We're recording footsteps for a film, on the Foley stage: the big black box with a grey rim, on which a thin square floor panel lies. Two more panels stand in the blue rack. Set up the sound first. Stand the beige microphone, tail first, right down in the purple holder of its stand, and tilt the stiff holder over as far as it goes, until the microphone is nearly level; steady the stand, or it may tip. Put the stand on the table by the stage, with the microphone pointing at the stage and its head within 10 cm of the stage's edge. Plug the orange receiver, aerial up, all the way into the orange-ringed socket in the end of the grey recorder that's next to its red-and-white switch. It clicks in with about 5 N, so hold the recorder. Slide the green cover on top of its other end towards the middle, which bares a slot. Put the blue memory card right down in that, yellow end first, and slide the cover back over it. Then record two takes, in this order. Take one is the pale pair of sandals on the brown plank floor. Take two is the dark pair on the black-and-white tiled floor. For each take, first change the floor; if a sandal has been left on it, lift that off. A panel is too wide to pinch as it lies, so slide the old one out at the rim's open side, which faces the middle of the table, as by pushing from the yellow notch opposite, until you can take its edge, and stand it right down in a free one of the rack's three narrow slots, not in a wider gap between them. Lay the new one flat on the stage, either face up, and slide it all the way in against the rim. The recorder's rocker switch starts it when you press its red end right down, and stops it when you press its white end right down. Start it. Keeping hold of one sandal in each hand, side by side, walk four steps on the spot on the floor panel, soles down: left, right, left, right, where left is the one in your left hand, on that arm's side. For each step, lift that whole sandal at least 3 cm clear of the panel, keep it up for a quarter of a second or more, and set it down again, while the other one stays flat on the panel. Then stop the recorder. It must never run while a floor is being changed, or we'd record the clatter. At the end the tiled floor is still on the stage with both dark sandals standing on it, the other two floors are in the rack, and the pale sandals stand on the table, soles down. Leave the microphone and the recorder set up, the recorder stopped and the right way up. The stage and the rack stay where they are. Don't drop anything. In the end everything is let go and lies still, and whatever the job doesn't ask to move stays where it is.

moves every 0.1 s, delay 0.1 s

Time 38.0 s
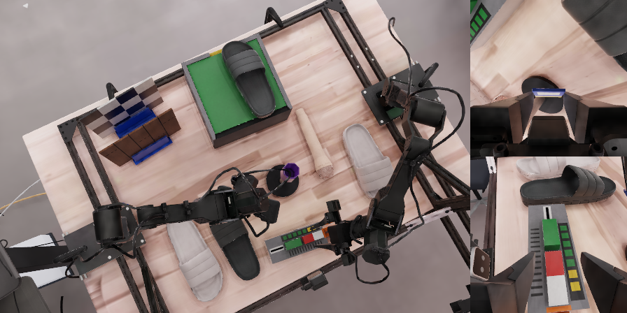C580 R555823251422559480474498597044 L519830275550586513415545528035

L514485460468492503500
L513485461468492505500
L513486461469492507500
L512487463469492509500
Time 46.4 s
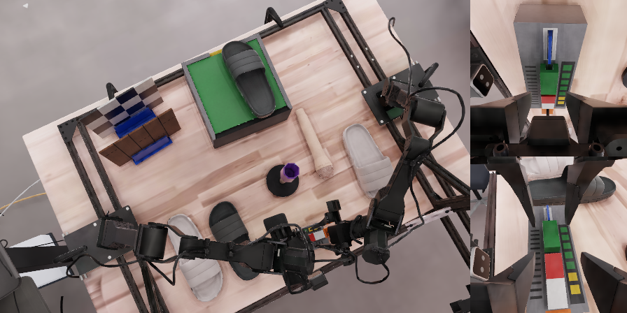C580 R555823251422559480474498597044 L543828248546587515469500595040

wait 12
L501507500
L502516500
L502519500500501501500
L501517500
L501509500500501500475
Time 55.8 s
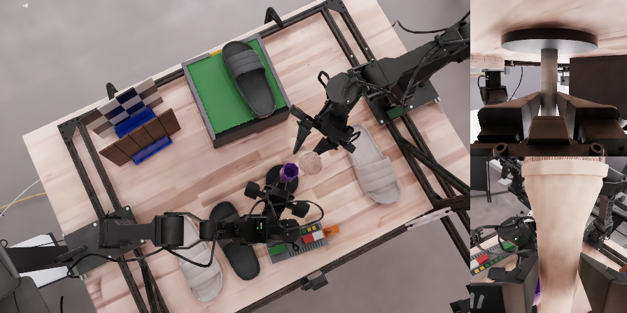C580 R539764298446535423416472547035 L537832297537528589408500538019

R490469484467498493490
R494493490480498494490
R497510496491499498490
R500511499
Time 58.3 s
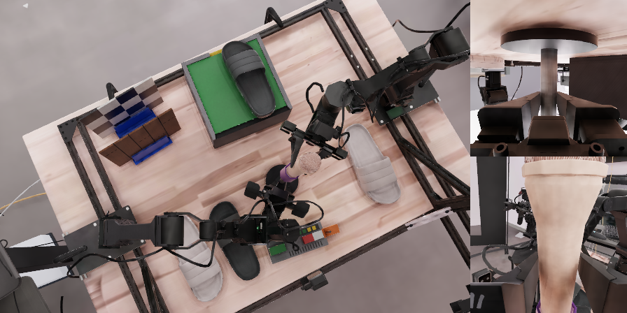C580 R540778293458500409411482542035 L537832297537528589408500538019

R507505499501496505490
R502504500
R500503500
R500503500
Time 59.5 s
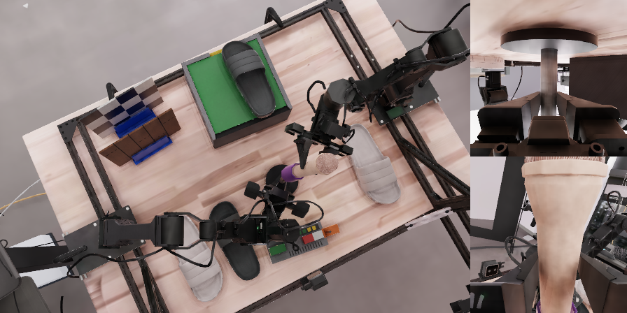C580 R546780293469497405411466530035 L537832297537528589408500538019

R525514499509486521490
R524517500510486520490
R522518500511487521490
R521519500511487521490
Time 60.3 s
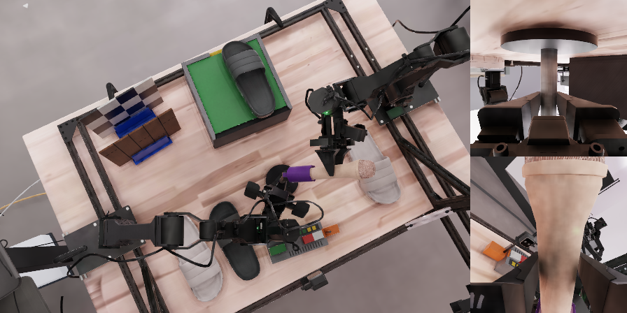C580 R566794292506520402446418480035 L537832297536528589408500538019

R511526501516493521490
R509526501516494522490
R506522501514496519490
R503520501513498516490
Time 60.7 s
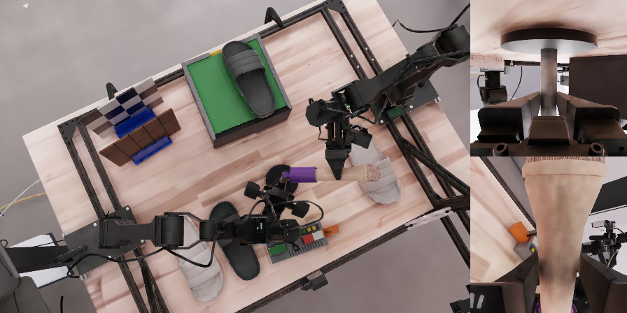C580 R571804292507541409473413458035 L537832297536528589407500538019

R501517501511499514490
R500515501510499513490
R500514501509499512490
R499514501509499511490
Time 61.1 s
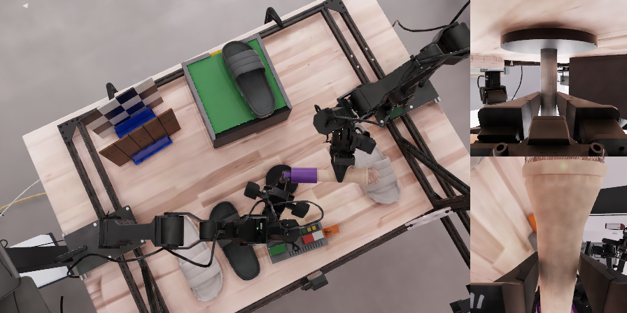C580 R573810291500554416491416446035 L537832297536528589408499538019

R499509501506500506490
R499505502503501502490
R498504502
R498504502
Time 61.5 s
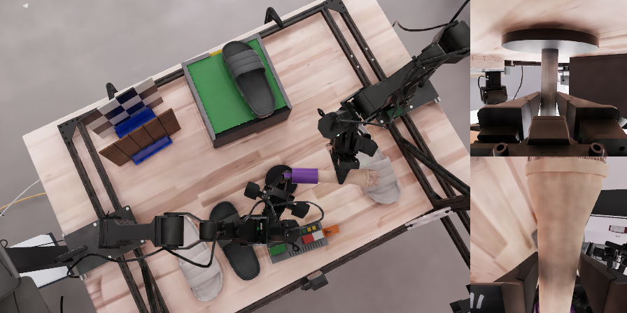C580 R573812291498558418498418442035 L537832297536528589408499538019

R498504502
R498504503
R498504503
R498504502
R498504502
R498504502
R498504503501501500522 L500500500500500500526
R498503503501501500522 L500499500500500500526
R497504503502501501517 L500500500500500500519
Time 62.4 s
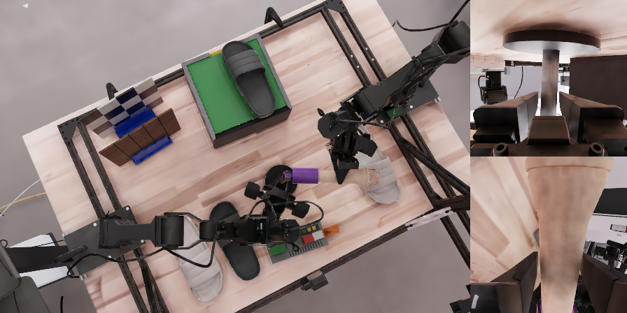C580 R573813292496559420497419441046 L538832297537529588408500538033

hold
R500492510 L495493489
R501485520 L491486479499500501500
R497480529501505497500 L490483478497506512506
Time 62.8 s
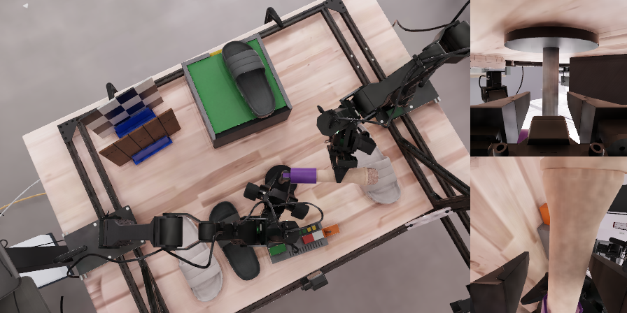C580 R572813293495560420498420440056 L537832296537529588408500538043

R493480533501509493500 L490483484494512522506
R484482536502518488507 L492484493492516527509
R478485536503524484507 L494484496490517526506
R474488535503527482507 L496483500489519524510
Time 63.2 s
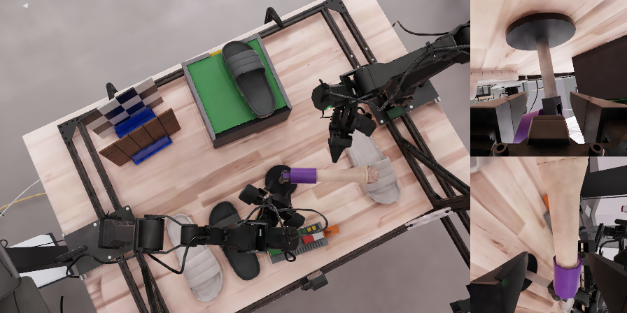C580 R568805308489563423477423440060 L533824289540547579418479554053

R473489534502527482500 L497484502487520523507
R473490533501527483505 L501482505486522519509
R474490532501528483500 L502481505485524517506
R474491533500528483506 L506481506484526512505
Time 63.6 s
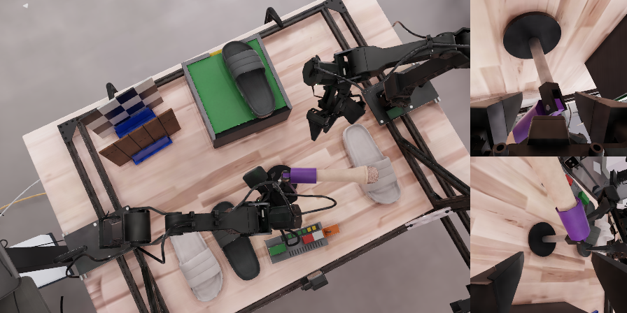C580 R557800321478570432439435454067 L533818290541572556445471578064

R473490533500528484500 L508482507483528509500
R472490533499529485505 L512483507483529503500
R472490533498529485500 L514484507484529500500
R472490534497530486505 L512488506488524498500
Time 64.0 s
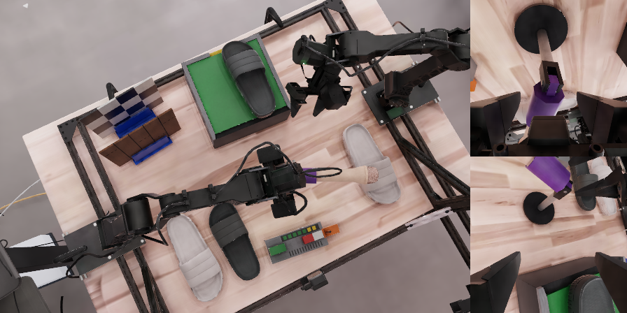C580 R546797334469575442413452485073 L537811294547586519481488597067

R473490534497530486500 L510490504490519497500
R473490534496530487505 L505495501495510498500
R472490534495530488500 L502498500498504499500
R471490534495530489500
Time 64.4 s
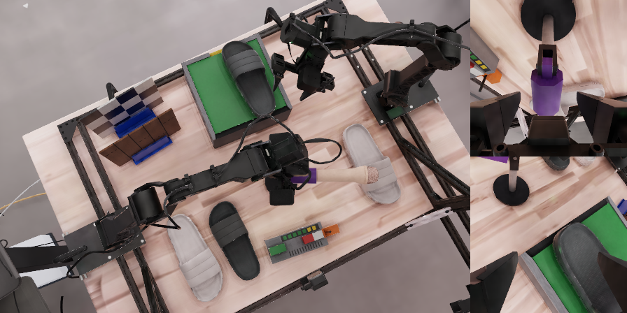C580 R534793347462580453408470525078 L541808295551586499502500600067

R472490533495530490500
R472490533494530491500
R472490533493530491500
R474492531493530492500
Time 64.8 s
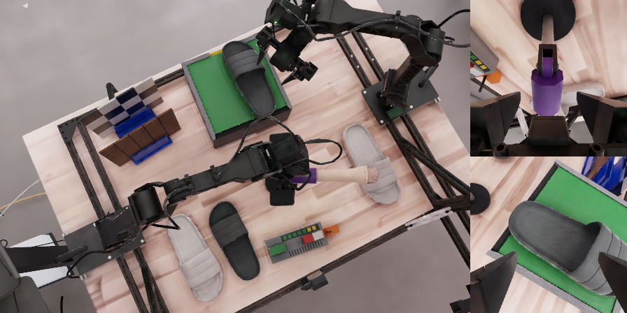C580 R522789361456582464423487563079 L541808295551586499503500600067

R475492529494528494500
R481494522495521496500
R487495516496515497500
R494497507498508499500
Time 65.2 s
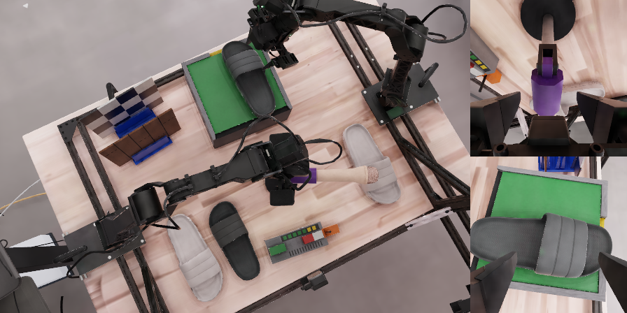C580 R513787371452584473449498586079 L541808295551586499503500600067

R498499502
hold
hold
hold
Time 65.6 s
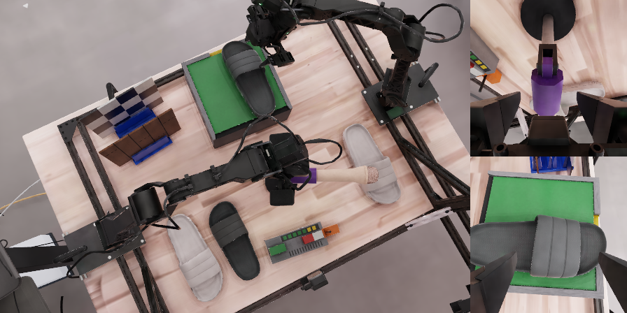C580 R512787373452584475453500588079 L541808295551586499503500600067

L505508499500499500500
L509515498500498500500
L511519498
L510518499501498500500
L508513500
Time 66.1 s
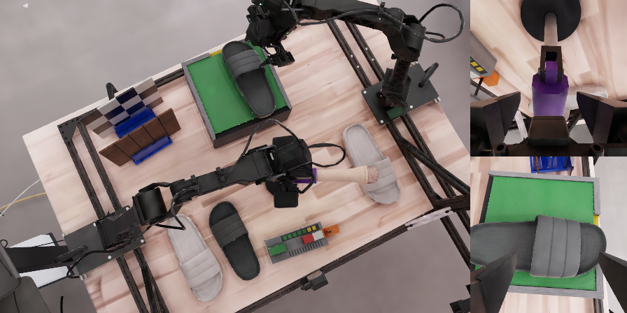C580 R512787373452584475453500588079 L544813294552586499501500600067

L507512500
L504506500500500500460
L502502501500500500460
L500501500500500500470
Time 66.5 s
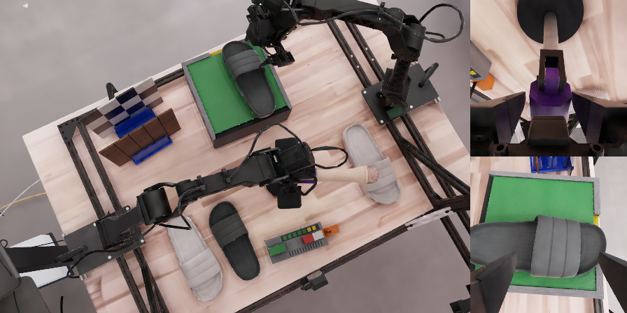C580 R512787373452584475453500588079 L546817294551586501500500600049

L500500499500501500483
L500499500500500500483
L500500500500500500483
hold
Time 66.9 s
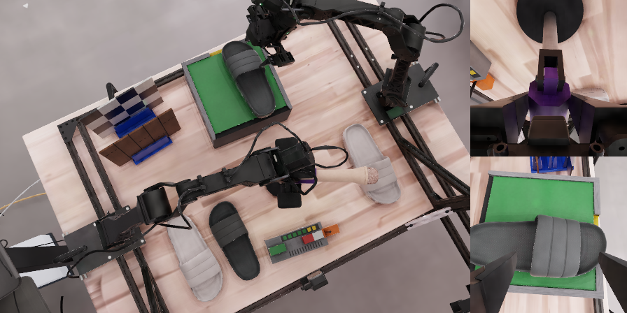C580 R512787373452584475453500588079 L546817294551586500500500600043

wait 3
L499487500
L498476500
L481468498500497500490
L466466497500494499490
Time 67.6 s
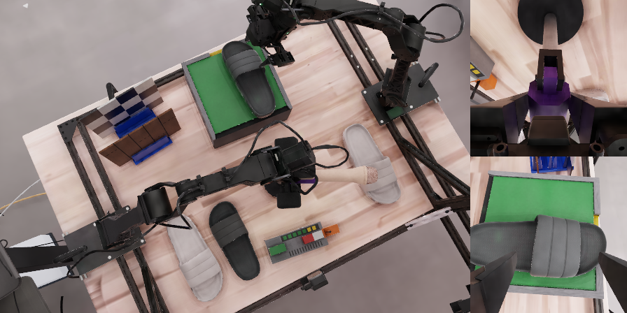C580 R512787373452584475453500588079 L544813294549587500500500600043

L454473495500491499490
L451480496500490500490
L449484496500490499490
L448486496500489499490
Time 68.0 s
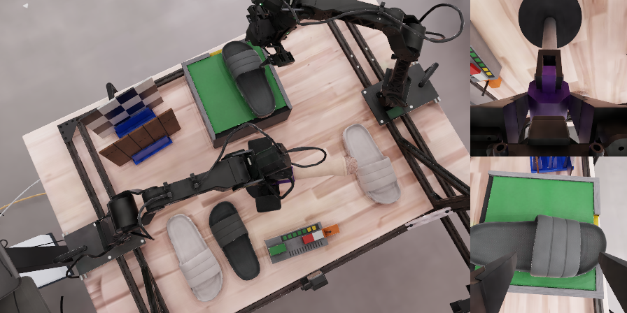C580 R512787373452584475453500588079 L526804292549587506488500599042

L447489495500488499490
L448489494500488499490
L448491494500488499490
L447493495501487498490
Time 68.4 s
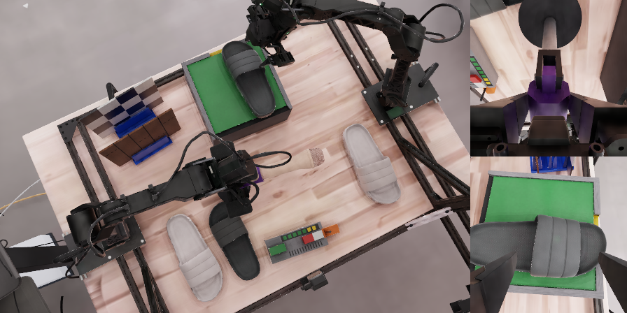C580 R512787373452584475453500588079 L505800290547587513473500596042

L447496495501487499490
L447496495500486499490
L447497494500486499490
L447499494500485499490
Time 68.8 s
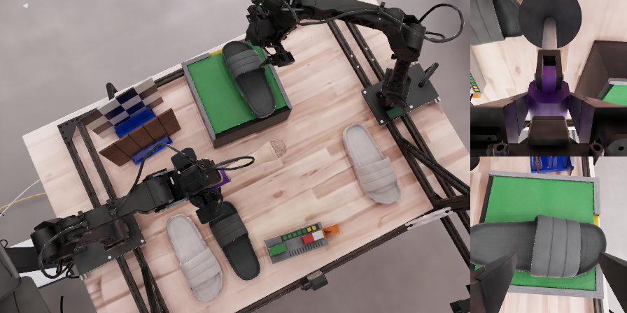C580 R512787373452584475453500588079 L483798288544587522455500590042

L447502494500485499490
L447504494500484499490
L447509494500483500490
L448513494500483501490
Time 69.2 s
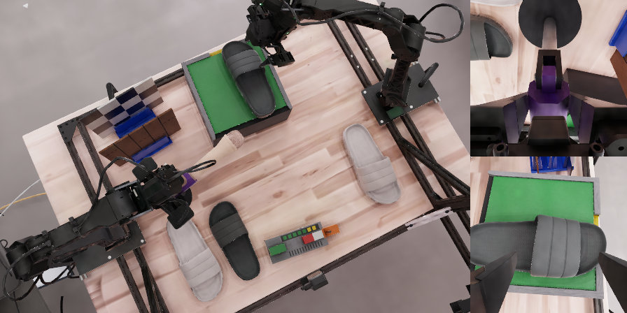C580 R512787373452584475453500588079 L461800285539587531437500578042

L459519495500486500490
L468523496500488500490
L484526498501493499490
L495528499
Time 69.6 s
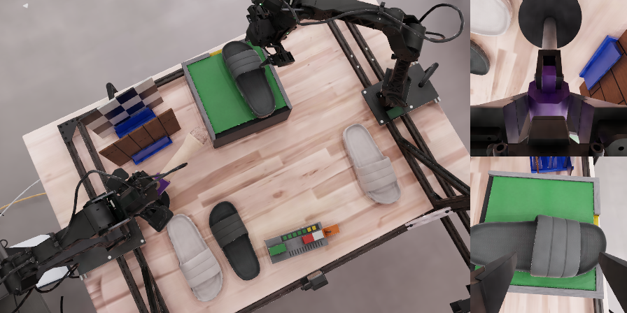C580 R512787373452584475453500588079 L445808283531587538424499565042

L500521500
L501512501
L501507501
L501506501
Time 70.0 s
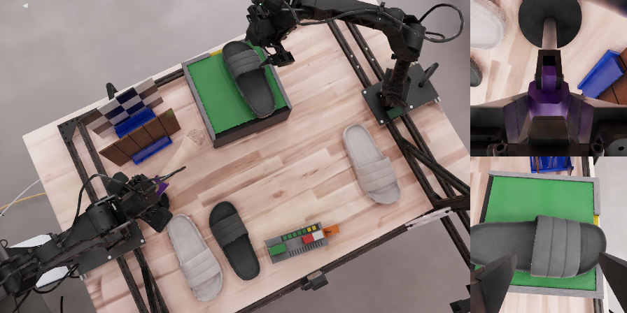C580 R512787373452584475453500588079 L444816283531587539423499564042

L501505500
L500502500
hold
hold
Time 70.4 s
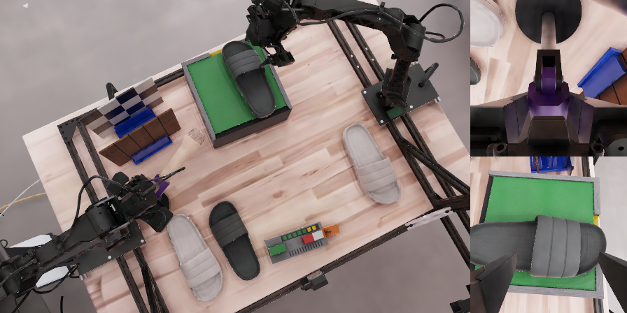C580 R512787373452584475453500588079 L445817283533585540423499564042

hold
hold
R494509497 L500500499499500500525
R488518494 L500500499499500500525
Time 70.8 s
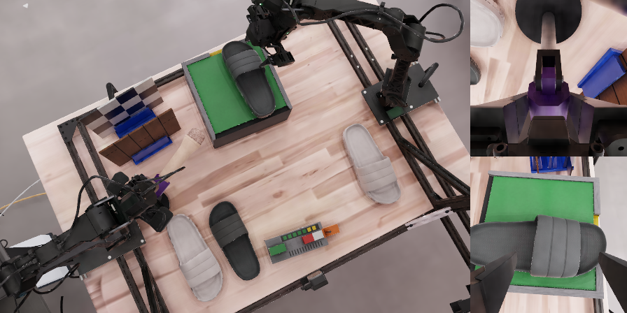C580 R512787372452584475453499588079 L444817283533586540423500564044

R486524493 L500499500500500500519
R486524494
R490520499499500499500 L496489495
R494514505497500498500 L492477489
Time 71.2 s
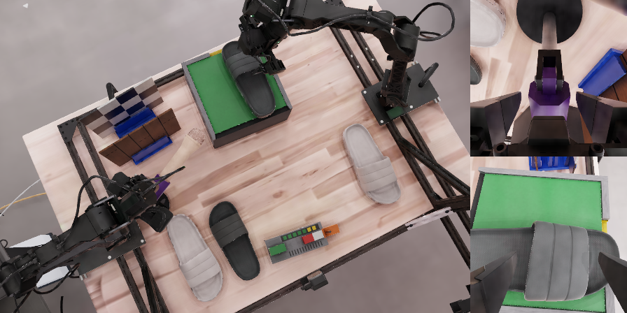C580 R507796370452584475453500588079 L444816283533586540423500564066

R499514504493500496500 L492475489
R500515499490499495500 L492478491
R501510498493500497493 L496488495
R500503500498500499493 L498496498
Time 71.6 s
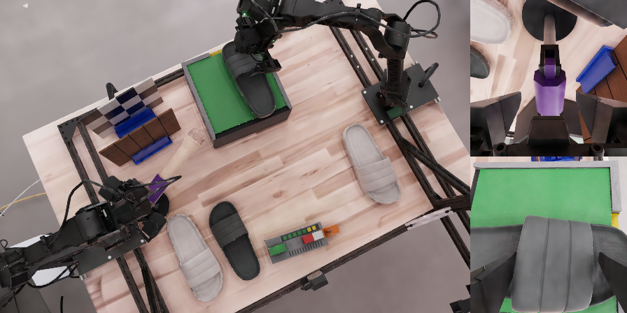C580 R506802371456583467453510588078 L441808279533586539423500564066

R500500500500500500486
R500500500500500500486
R500501500500500500486
R500500500500500500486
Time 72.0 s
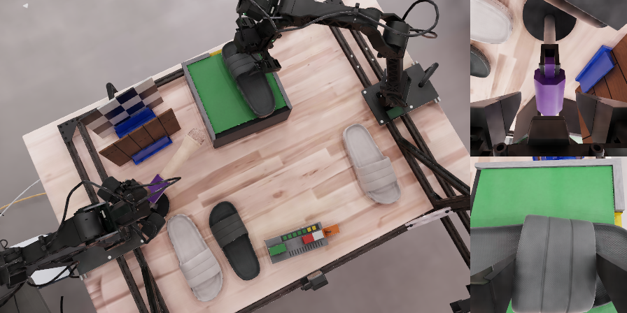C580 R506802371456583466453511588069 L441807279533586540423500564066

R500500500500500500493
R500500500500500500493
R500500500500500500493
hold
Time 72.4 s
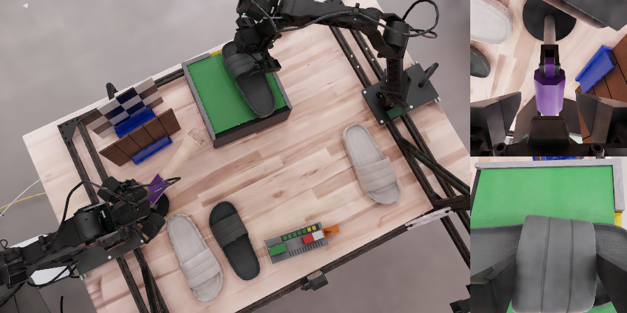C580 R506802371456583466453511588069 L441807279533586540423500564066

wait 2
R501487500
R501474500
R519472508500500500490
R537478514501500499490
R550492520501500497490
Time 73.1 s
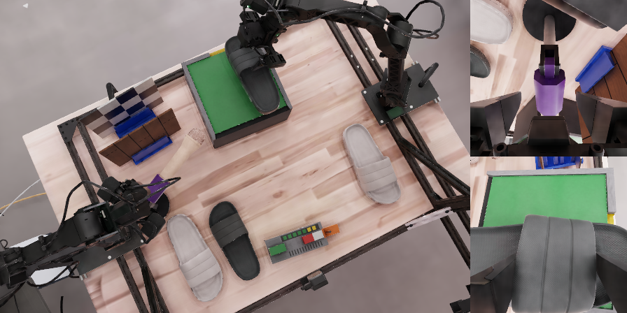C580 R511794373457584466453512588069 L441807279533586540423500564066

R554501521501501497490
R553514520501502498490
R551522519501502498490
R543535516
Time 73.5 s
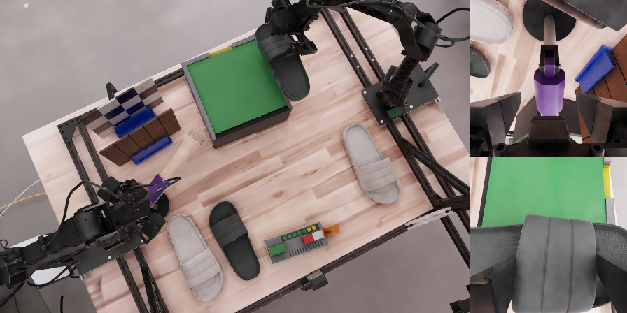C580 R532795382459586468456512589069 L441807279533586540423500564066

R537544513499500500490
R527551509499498502490
R520553505498497504490
R511548502499498503490
